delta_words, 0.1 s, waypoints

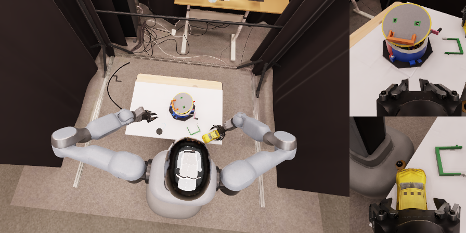R 322 1369 294, -46 87 -18, -38 -1 92, 86. L -119 1239 414, 57 77 28, 44 0 -90, 23. Camera 1400, 1 95 31, 100 -1 0

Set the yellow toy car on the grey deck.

R left 3 down 7 near 2 tipaway 0 open 1 L right 0 cw 1 open 1
